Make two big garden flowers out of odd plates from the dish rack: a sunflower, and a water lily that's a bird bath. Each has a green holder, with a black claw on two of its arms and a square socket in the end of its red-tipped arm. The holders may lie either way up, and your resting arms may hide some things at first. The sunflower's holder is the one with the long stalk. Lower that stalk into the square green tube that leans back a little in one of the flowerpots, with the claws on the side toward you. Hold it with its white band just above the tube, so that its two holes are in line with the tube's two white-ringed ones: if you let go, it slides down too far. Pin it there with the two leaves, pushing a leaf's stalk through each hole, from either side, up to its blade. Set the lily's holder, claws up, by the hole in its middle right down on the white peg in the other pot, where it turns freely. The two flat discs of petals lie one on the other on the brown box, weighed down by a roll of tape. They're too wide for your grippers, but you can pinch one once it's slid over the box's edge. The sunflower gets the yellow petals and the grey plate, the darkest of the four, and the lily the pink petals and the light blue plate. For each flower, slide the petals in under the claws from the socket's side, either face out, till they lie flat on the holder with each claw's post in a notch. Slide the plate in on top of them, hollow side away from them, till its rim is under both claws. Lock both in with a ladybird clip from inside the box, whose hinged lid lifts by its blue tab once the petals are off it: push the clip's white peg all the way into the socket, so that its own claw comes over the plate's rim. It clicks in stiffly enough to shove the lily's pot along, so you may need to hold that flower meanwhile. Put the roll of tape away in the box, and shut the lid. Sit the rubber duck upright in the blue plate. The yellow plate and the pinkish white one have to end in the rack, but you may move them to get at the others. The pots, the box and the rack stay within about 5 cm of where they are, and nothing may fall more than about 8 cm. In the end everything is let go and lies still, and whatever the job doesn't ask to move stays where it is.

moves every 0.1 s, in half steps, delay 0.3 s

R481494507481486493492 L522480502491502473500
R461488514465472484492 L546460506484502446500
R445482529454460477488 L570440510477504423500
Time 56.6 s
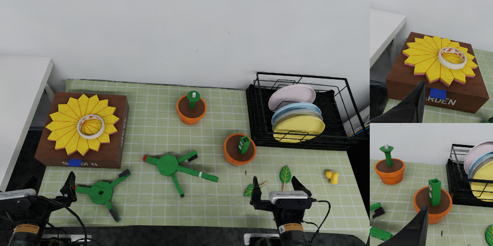C561 R576664299501535594600492502100 L425665295499536593598484508100

R436482537452454472491 L581432514473504416500
R428494543452452472488 L589430516469506415500
R423504546452452472491 L595428517467508416500
R415520547453450473488 L601422517466510418500
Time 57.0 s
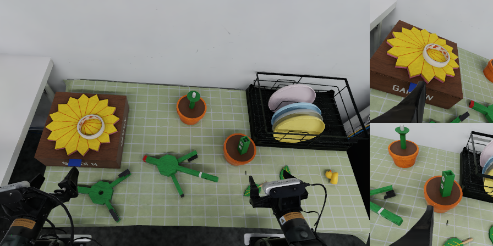C561 R569662302489557582596485524085 L433657297514543589588453509100

R408530550454448471491 L605416518464512420500
R399548545456444472488 L606410520462514419500
R392560539456444472491 L608406521461516421500
R387580528456442472488 L610398521461518421500
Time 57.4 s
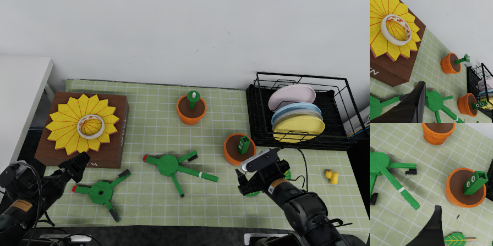C561 R555665310480579557582482555069 L448644300539546580559421517100

R385594519454442471492 L607392525461518423500
R393600506459446475488 L600396521461520429500
R402602494463450477491 L592402519463522436500
R432578490474464483500 L568428510473518453500
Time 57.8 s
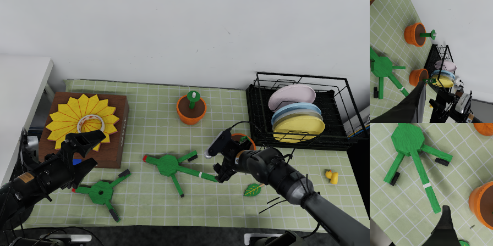C561 R536678315481594526556488582053 L465627304564539566524408532100

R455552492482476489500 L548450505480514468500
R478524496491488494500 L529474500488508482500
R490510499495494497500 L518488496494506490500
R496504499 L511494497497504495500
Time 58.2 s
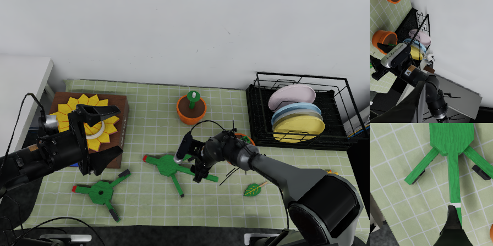C561 R523692314488599506535499594045 L476615308579528555501411545100

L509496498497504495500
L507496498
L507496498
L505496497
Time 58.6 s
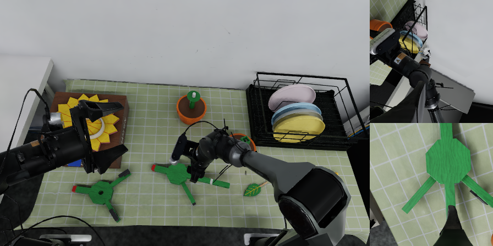C561 R522693314488599505533500594045 L477613308580527553499411547100

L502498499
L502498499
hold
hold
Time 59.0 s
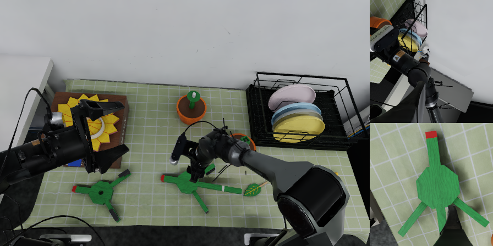C561 R522693314489599504532500595045 L478613308581526552498412548100

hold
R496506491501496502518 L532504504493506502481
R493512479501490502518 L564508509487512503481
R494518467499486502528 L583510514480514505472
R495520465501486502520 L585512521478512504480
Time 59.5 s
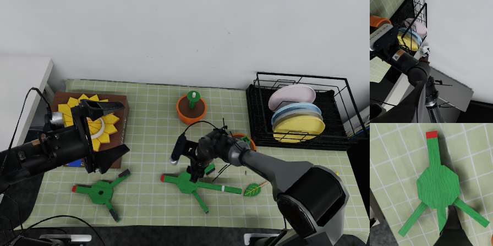C561 R522693314489599503532500595053 L480613307582527550499412548090

R496516470503486503527 L579512521478510504472
R495514474503488503519 L573512520482508505481
R495506482503492503509 L552506516489504503491
R497502489503494503500 L532504513493502502500
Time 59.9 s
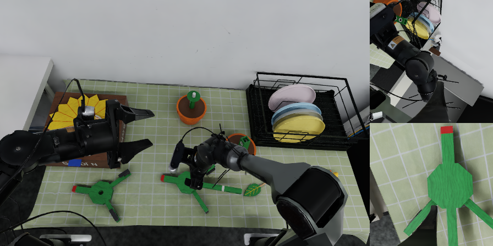C561 R522697308489599501524502597091 L495615309587535536507420559052

R497498495 L512502509
L504500507
L499500504
L499500504
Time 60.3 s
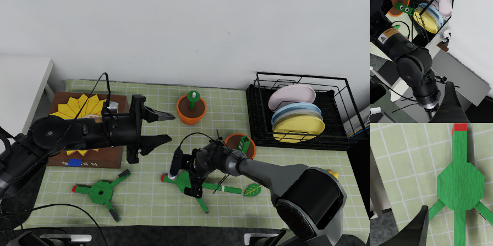C561 R521698305488599500520502598099 L502616311587538531511424564044

L497500503
L497500503
L497500503
L499500504
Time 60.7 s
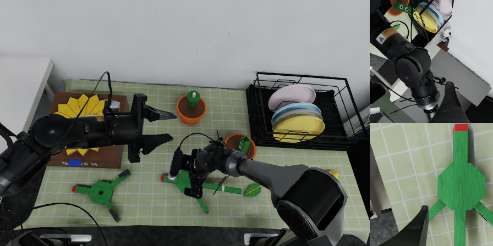C561 R521698305488599501520501598099 L503616311587538531511424564044

hold
hold
hold
hold
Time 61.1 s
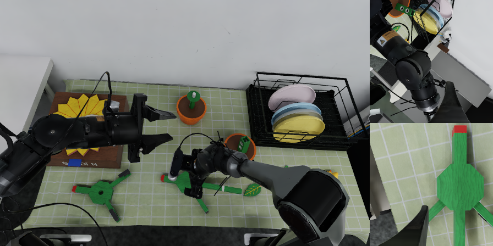C561 R521698305487599502520501598099 L502617311587538531511424564044

hold
R497532503
R493562504
R491582504
R491586502
R491574502
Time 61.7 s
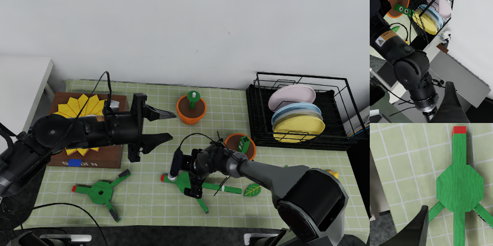C561 R520701306486599503520500598099 L502617312587538532510424564044

R493564502
R496548501
R498534499
R501520498
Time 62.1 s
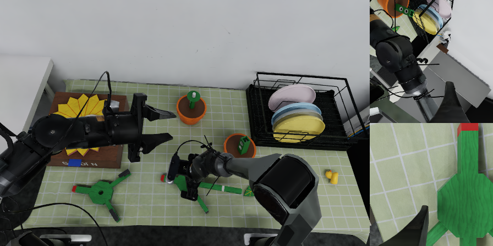C561 R519713306486599502520500598099 L502617312587538532510424564044

R501514496
R503510497
R503510497
R503508497
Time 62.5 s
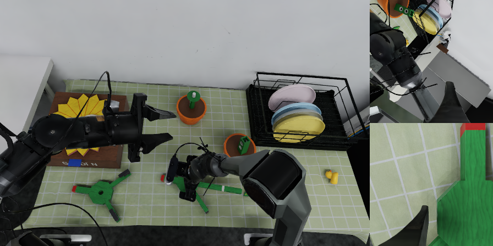C561 R518717307486599503520500598099 L502617312587538532510424564044

R503508497
R503506497
R502504499
hold
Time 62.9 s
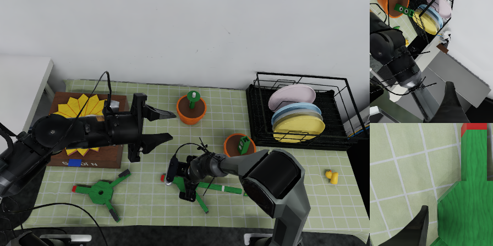C561 R518717306486599502520500598099 L502617312587538532510424564044

hold
R500500500500502500463
R500500500500502500463
R500500500500502500478
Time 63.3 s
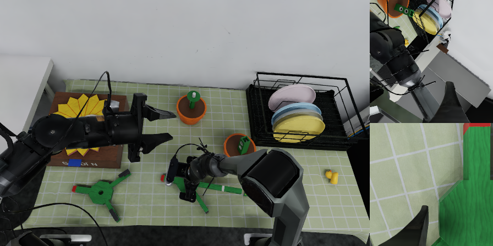C561 R518718306487599502520501598099 L502617312587538532510424564044

R500500500500500500487
R500500500500500500487
R500500500500500500487
hold
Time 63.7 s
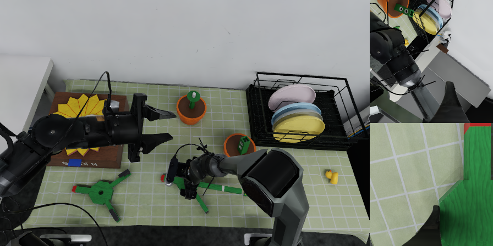C561 R518718306487599502520501598076 L502617312587538532510424564044

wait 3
R502454501 L496464507511502497500
R502406501500502500490 L492430514523504492500
R505386503494520507490 L492426514525506492500
R509388513491536512490 L494442507519506493500
R509412519489552518490 L498468499507504496500
R508428523486562521490 L499484496
R508434525484570527490 L499490496
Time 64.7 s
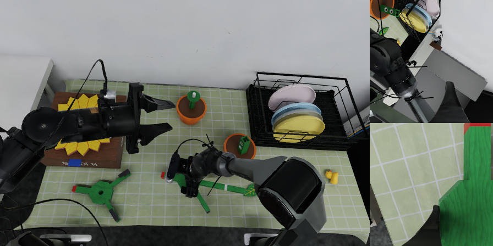C561 R519704306485599500528504596076 L502607314588531535509416554044

R507436529481576530490 L499494496
R504432532480578534490 L499494496
R504432532480576536490 L499494496
R506428533481574538490 L499494498
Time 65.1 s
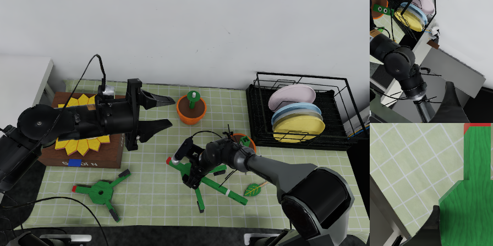C561 R521694310473596501561516578076 L502606314589531535508416553044

R505424535481574538490 L501496498
R507422535481572540490
R507420535480568542490
R509418536482564543490
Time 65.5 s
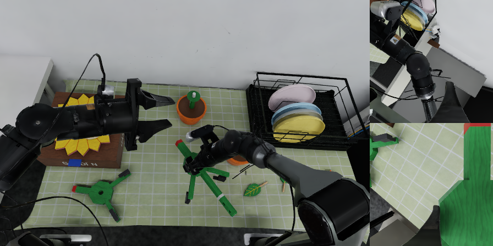C561 R522684316457590507583536543076 L501606314589531534509416553044

R509418536484560543490
R509416536487556542490
R508416533489552542490
R508416531491548541490
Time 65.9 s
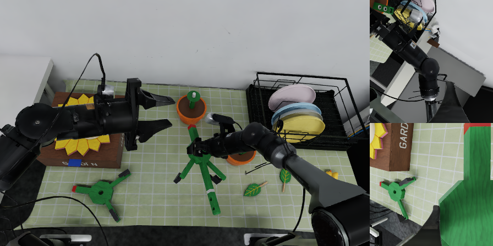C561 R525673323443580518582557505076 L502605314589530534508416554044

R509416529491544541490
R509394536490552551490
R511368542489562563490
R498346539487562571490
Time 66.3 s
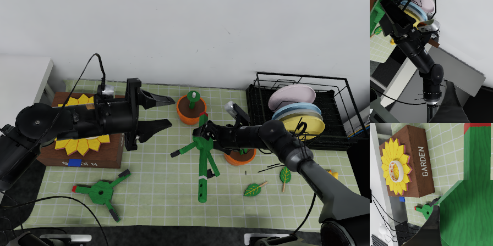C561 R527662329435569532566572478076 L502605314589530534508416554044

R483334533487556573490
R473340522488544567490
R470350513490536561490
R474386503492524545490
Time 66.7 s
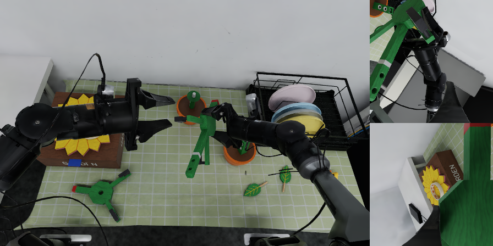C561 R527643335429550550527585454076 L502605314589530534508416554044

R484414500496516532490
R492444500501508519490
R496460499506504510490
R498466499507500506490
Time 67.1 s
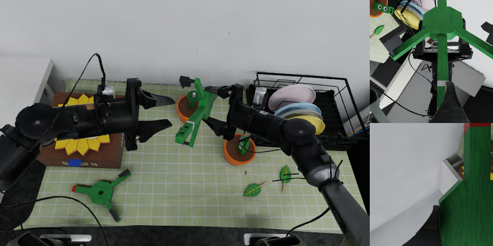C561 R522627336427536559496583445076 L502605314589530534508416554044

R499468498507500504490
R499468498507500504490
R497468497507500504490
R499474498505500503490
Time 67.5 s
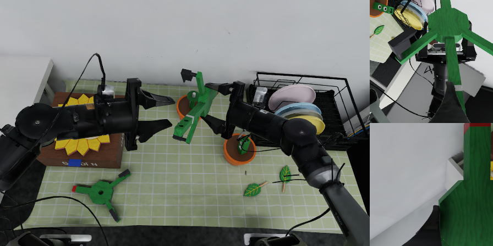C561 R522626337428534560493583444076 L502605314589530534508416554044

R500484500
R500492500
hold
hold
